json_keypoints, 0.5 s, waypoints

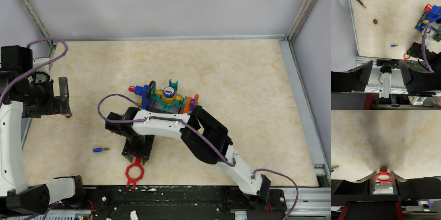R 145 106 13, -1 0 -100, -21 -98 1, 44. L 199 323 292, 42 4 -91, 9 -100 0, 85. Camera -167 -35 953, 49 4 -87, 1 -100 -4
{"right": {"points": [145.9, 106.1, 133.3, 151.8, 137.2, 13.2, 138.3, 74.2, 13.5]}, "left": {"points": [148.7, 318.8, 400.7, 203.8, 271.1, 291.9, 194.0, 375.6, 291.8]}}

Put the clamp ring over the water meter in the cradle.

{"right": {"points": [148.4, 102.6, 155.0, 149.9, 115.0, 35.2, 145.7, 95.5, 34.8]}, "left": {"points": [148.7, 318.8, 400.6, 203.8, 270.6, 291.8, 193.9, 376.1, 291.6]}}
